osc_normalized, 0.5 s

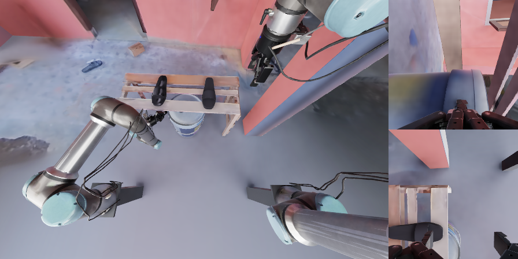R 482 -217 810, 0 1 -100, -100 6 0, 88. L 620 246 297, 67 -73 -14, 9 -10 99, 0. Camera 104 4 1178, 38 1 -92, 1 -100 -1

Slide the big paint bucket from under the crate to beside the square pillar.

[0.000, 0.000, 0.000, 0.000, 0.000, 0.000, -1.00, -0.038, -0.002, 0.000, 0.005, 0.006, 0.005, 1.00]
